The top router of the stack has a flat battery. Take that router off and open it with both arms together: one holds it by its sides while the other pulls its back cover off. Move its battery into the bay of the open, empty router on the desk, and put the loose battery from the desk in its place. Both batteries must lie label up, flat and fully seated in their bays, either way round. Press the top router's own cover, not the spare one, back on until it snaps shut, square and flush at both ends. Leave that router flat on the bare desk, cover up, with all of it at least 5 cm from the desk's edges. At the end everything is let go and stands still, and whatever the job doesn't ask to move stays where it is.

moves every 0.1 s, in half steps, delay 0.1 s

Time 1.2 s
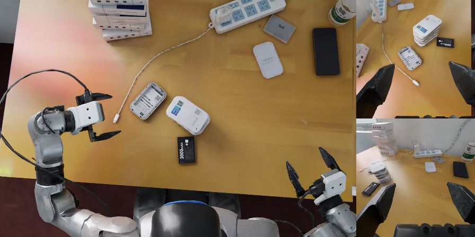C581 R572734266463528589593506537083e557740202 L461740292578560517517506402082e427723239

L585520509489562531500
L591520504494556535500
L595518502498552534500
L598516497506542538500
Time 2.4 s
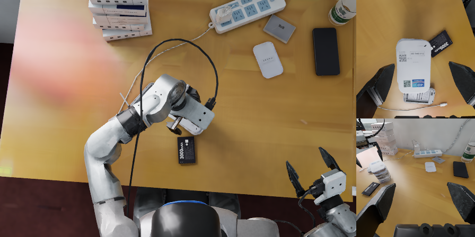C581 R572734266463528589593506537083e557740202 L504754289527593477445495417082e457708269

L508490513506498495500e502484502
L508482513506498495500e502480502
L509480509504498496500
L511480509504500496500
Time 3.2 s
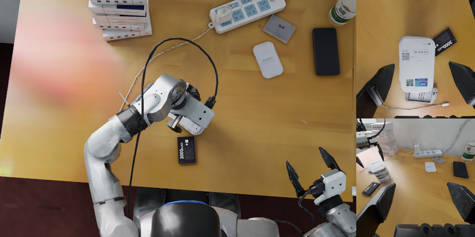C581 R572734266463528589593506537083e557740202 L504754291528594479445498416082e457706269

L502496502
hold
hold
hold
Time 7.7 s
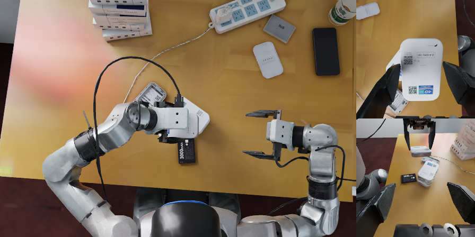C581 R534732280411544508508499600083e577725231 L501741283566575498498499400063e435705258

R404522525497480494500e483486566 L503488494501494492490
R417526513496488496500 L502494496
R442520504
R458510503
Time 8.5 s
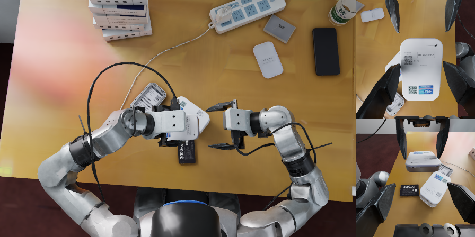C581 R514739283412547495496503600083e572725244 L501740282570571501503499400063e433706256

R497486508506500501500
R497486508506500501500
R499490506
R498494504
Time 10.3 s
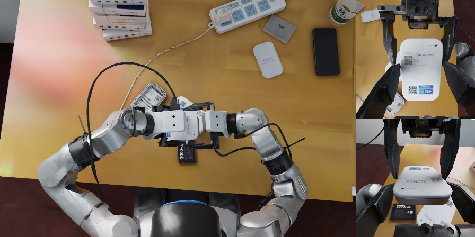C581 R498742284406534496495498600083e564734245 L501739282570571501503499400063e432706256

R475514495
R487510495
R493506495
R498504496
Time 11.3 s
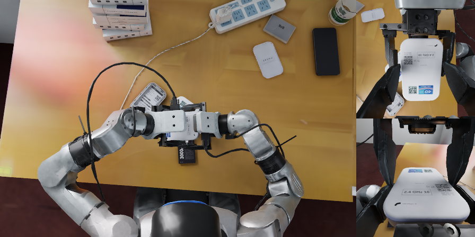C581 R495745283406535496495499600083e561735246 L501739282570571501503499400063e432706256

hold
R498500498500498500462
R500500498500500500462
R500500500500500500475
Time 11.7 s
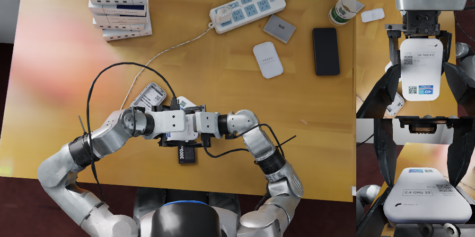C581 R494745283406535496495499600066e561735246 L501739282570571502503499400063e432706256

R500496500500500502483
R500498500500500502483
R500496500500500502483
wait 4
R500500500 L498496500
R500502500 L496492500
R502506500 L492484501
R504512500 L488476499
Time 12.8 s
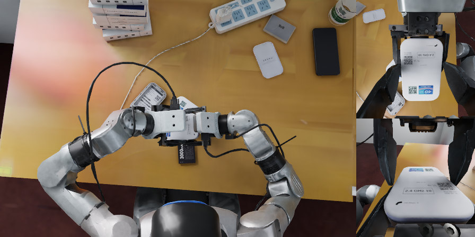C581 R494744283406534496495498600063e561735246 L501739282570571502503500400063e432705255

R506514501 L488474499
R508520503495502494490 L488474501
R506514501497502494490 L492482501
R504512502 L494488501
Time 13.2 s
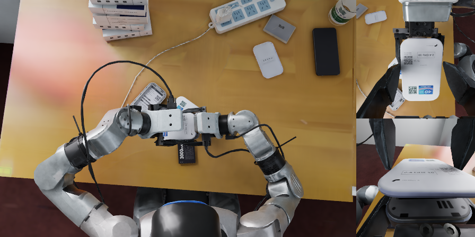C581 R495745283406533496495498600063e561735245 L499735282570571502503500400063e432703255

R504510502 L496494500
R504512502 L496496500
R502510500 L498496500
R502506502
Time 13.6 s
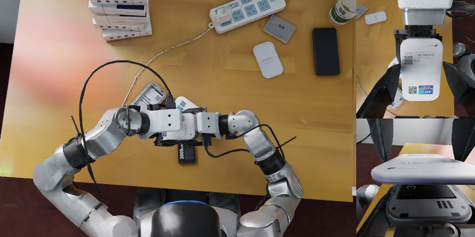C581 R495746283406534496495498600063e561735245 L499734282570571502502500400063e431703254

R502504502
hold
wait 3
L486506500498498500490
L474510499498498502490
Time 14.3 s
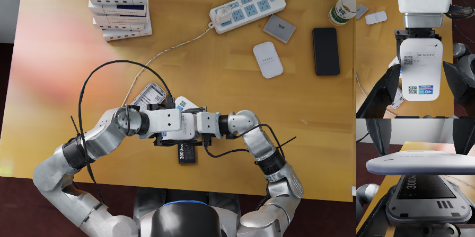C581 R495746283406535496496499600063e561735245 L498734282570571502503500400063e431702254

L441524498499496508490
L419536499499494512490
R506496503508494495490 L403554495498490518490
R515492506513488489490 L404562488496492521490
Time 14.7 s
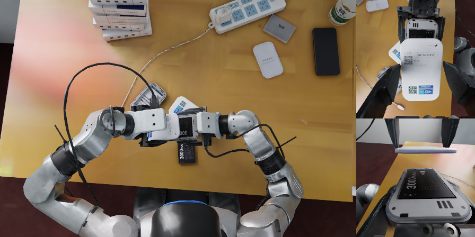C581 R495746284407535496496498600062e562735246 L487738282567574504509497400063e426702248

R532484515527474475490 L427578478495490527490
R544476519538464466490 L450594467493486531490
R545472525549456456490 L487604457494484535490
R539472526553454454490 L503608455492480537490
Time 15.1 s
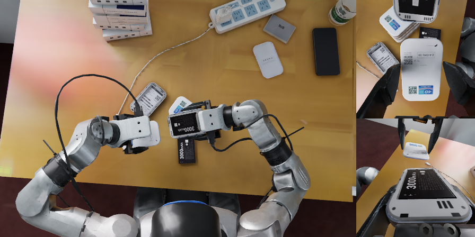C581 R501743286415551489478483596063e563728252 L476751278555583506516496401063e424703242

R515474527555452452490 L515608454492482535490e524570540
R497476528555452450490e476420559 L513608452487482532490e532586539
R471476525551454450490e458420561 L505592469494486523490
R456482523547458453490 L497574488500492516490
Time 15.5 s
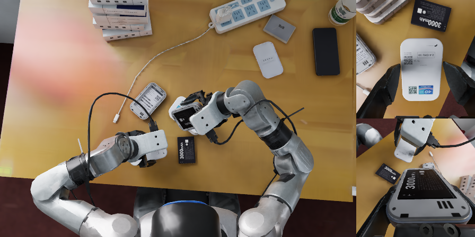C581 R502736291437577489443464574062e560716262 L479769271538592505527495404063e427713246

R452488519538466462490 L493556495501496510490
R460488521533472468490 L494542499501500506490
R476490519524484477490e464452518 L496524496
R484492516516490484490e479454510 L497516494
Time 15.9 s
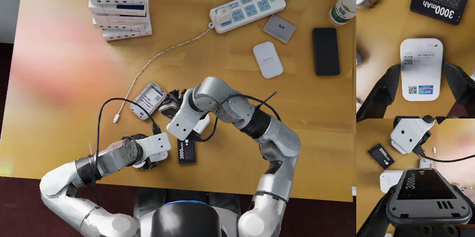C581 R494733293458591497421465550062e551706270 L479777270534594507530496405063e429719247

R493496509507498493490 L499510492
R494498503 L499508494
R496496502 L499508494
R496492504 L499508494
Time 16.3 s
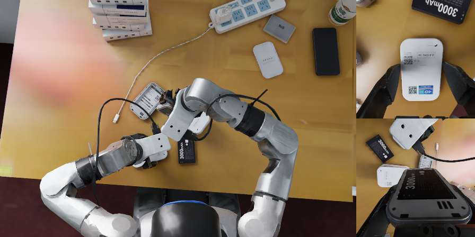C581 R493733294464593501417468545062e549701271 L479778271533594507530497405063e429719247

R497490506 L501506494
R498492504 L502502496
R498492504
R498494502
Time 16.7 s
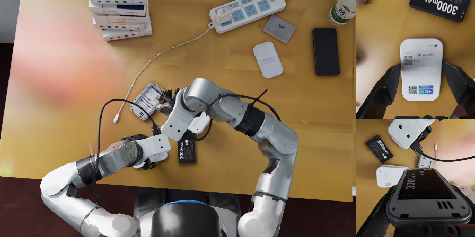C581 R492733295463593501417467545062e549701271 L479779270533594507530496405063e429720247

hold
hold
hold
hold
L500500500500500500514
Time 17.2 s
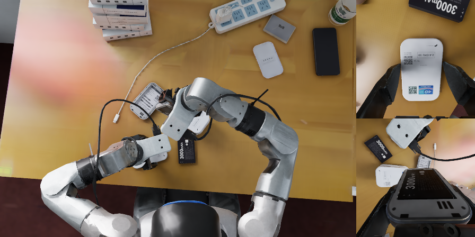C581 R492732295463593501418466545062e549701271 L479779270533594506529496405063e429720247

L500500500500500500511
L500500500500500500508
hold
hold
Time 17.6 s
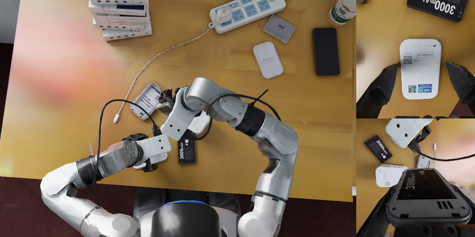C581 R492732295463593501418466545062e549701271 L479779269533594506529496404073e429719247

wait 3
L498496500
L500490500
L500474500
L500460500
L503438494516496484500
L507424487531494470500
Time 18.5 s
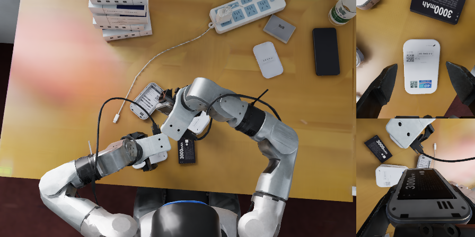C581 R492732295463593501418466545062e549701271 L478775270533594508530497405073e428717245

L514414484548492457500
L529408489558494445500
L533410492566494440500
L539404504576496437500
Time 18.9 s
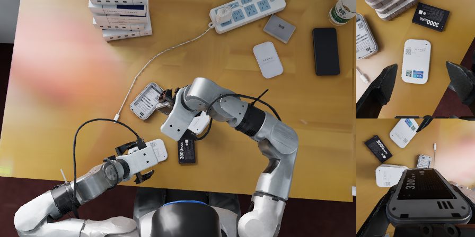C581 R492732295463593501418466545062e549701271 L476765266549582531540511409073e420707229

L544402513579498433500
L534412512577494433500
L520430516571492436500
L512446515568492438500
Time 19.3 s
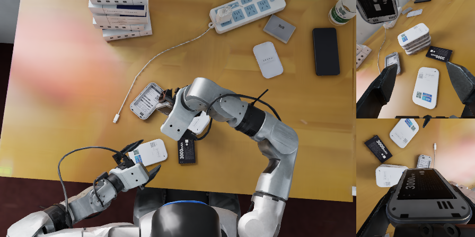C581 R492732295463593501417466545062e549701271 L481750269568537563554533422073e420702221

L505462524564492443500
L503472530563490447500e544648475
L504476536559490449500e564642493
L502472540557490453500
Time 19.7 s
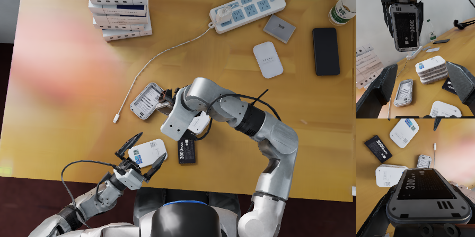C581 R492732295463593501417466545062e549701271 L483742276566483573573537443073e424725217

L510470535543496467500
L515468530528496479500
L516474518511498491500
L515478512504500496500
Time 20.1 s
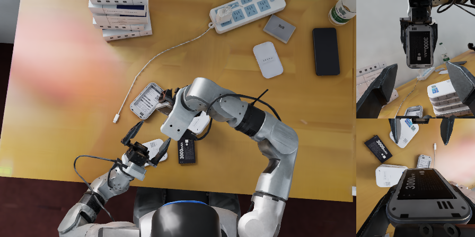C581 R492732295463593501417466545062e549701271 L485736283557452567582535455073e434740222

L509488505
L506492501
hold
L502498498
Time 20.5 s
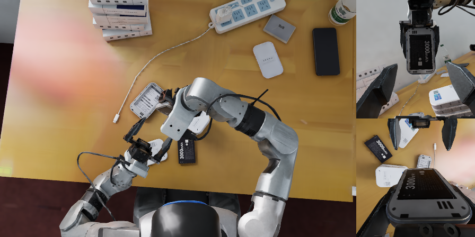C581 R492732295463593501417466545062e549701271 L487734284557451566582536456073e435741223

L502498498
L502498498
L502498498
hold
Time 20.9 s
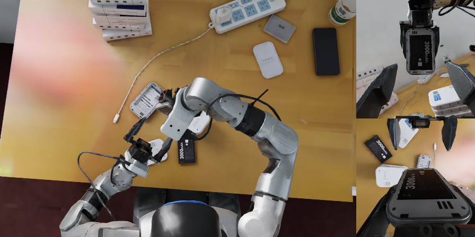C581 R492732295463593501417466545062e549701271 L487733284556451566583535455073e435741223

hold
hold
hold
L502498502500500500460
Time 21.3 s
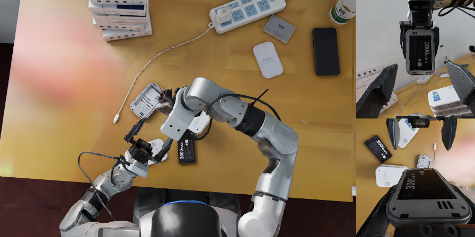C581 R492732295463593501417466545062e549701271 L487733284556451566583534455073e435741223

L504496504500500500460
L511490509502500498469
L516484514504500498489
L520482520
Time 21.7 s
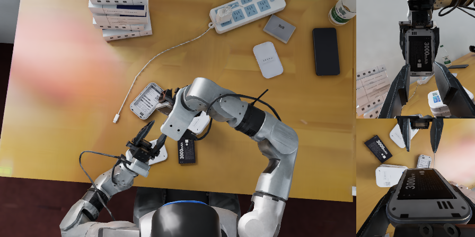C581 R492732295463593501417466545062e549701271 L488733285556451566583534455032e435741223

L520484520502498498500
L518488520
L514490517
L509492513
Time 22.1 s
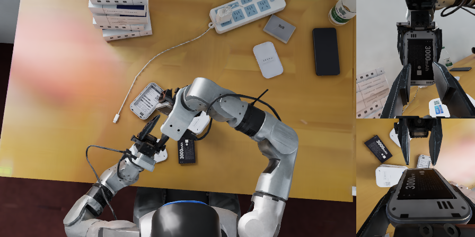C581 R492732295463593501417466545062e549701271 L491730288555450566583534456030e437742226

L507494509
L505494506
L502496504
L500496502
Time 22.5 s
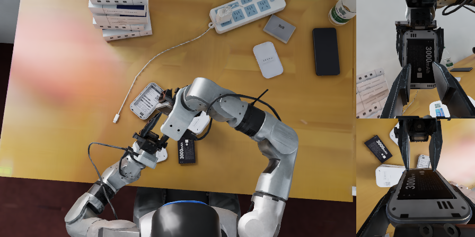C581 R492732295463593501417466545062e549701271 L492730290555450567583534456030e437742227

L502496502
L502496500
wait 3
R502500500510506495490
R502500498521514490490
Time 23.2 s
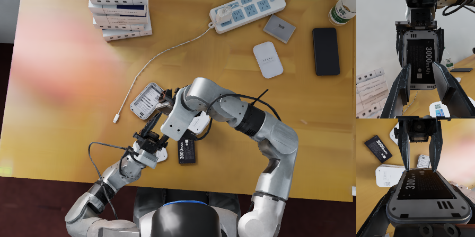C581 R492732295463593501418466546062e549700271 L492730290555450567583533456030e437742227

R504498500530518481490
R506496501534518476490e494456501
R508496503535516474490e484448500
R510502501533516472490
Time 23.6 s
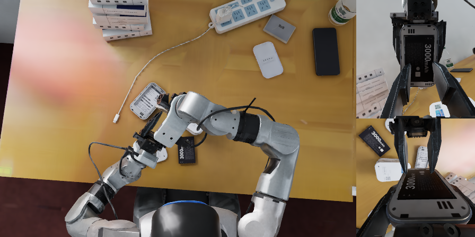C581 R492730294473594520418466546062e548696271 L492729290555449567584533456030e437742227

R510508501529518475490
R509502505530516477490
R509502505524512483490e472462497
R509502505517510488490e479462494
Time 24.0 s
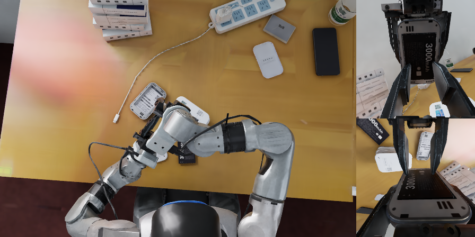C581 R492729294488592538417470546062e543689271 L492729290555449567584533456030e437742227

R510508503505506493490
R511512505498506498490
R507510505487498508490
R505510508478494517490
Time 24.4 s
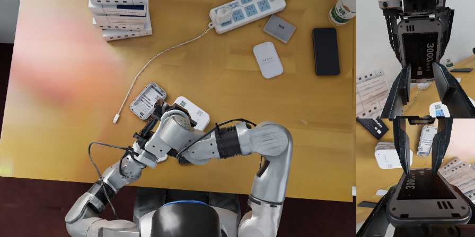C581 R493729294492590542416471546062e541685271 L492729290555449567584533456030e437742227

R503510508470490523490e544514495
R496506504469488526490e538514494
R496508502467486526490
R494510501467486526490
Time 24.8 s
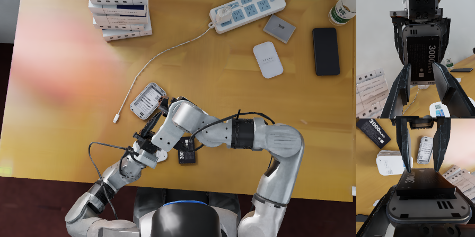C581 R493731294479594525418469547062e547688270 L492729290555449567584533456030e437742227

R496506504468488524490
R496502504470488521490
R498502504476492517490
R498502500481492512490
